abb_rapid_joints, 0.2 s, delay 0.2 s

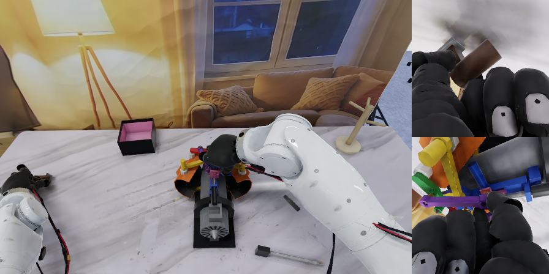R joints -57 -63 52 -95 -54 -27 46, 498 -39 182, -1 5 -100, -87 -49 -2, 11, tips -50 -118 188, -39 -137 194, -50 -116 104, -25 -109 113, -14 -106 108. L joints 69 -72 -112 -42 68 6 13, 557 573 39, 74 -5 -68, 24 95 19, 31, tips -22 116 209, -10 147 209, -23 116 122, -2 109 119, 11 106 111. Camera 88 -19 703, 71 2 -70, 1 -100 -2
T_ROB_R: MoveAbsJ [-57.2,-63.5,51.9,-94.6,-54.0,-27.5,46.0], vmax, fine, tool0;
T_ROB_R: g_MoveTo 11.4;
T_ROB_R: Set_thumb [-49.6,-117.9,188.3];
T_ROB_R: Set_index [-39.1,-136.8,194.0];
T_ROB_R: Set_middle [-49.8,-115.8,103.7];
T_ROB_R: Set_ring [-25.4,-108.6,112.9];
T_ROB_R: Set_little [-14.0,-106.4,107.5];
T_ROB_L: MoveAbsJ [69.0,-71.5,-111.6,-41.8,67.6,6.0,12.7], vmax, fine, tool0;
T_ROB_L: g_MoveTo 31.3;
T_ROB_L: Set_thumb [-22.5,116.3,209.3];
T_ROB_L: Set_index [-9.6,146.6,209.1];
T_ROB_L: Set_middle [-23.3,116.2,121.6];
T_ROB_L: Set_ring [-2.4,109.3,119.1];
T_ROB_L: Set_little [11.2,105.9,111.2];

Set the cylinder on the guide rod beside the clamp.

T_ROB_R: MoveAbsJ [-57.4,-63.5,51.7,-94.2,-54.4,-27.8,45.5], vmax, fine, tool0;
T_ROB_R: g_MoveTo 0.0;
T_ROB_R: Set_thumb [-49.8,-118.0,188.3];
T_ROB_R: Set_index [-39.3,-137.2,194.2];
T_ROB_R: Set_ring [-25.4,-108.7,112.8];
T_ROB_L: MoveAbsJ [68.8,-71.6,-111.6,-41.8,67.6,6.1,12.8], vmax, fine, tool0;
T_ROB_L: g_MoveTo 0.0;
T_ROB_L: Set_thumb [-18.6,119.4,207.9];
T_ROB_L: Set_index [-7.3,141.0,205.6];
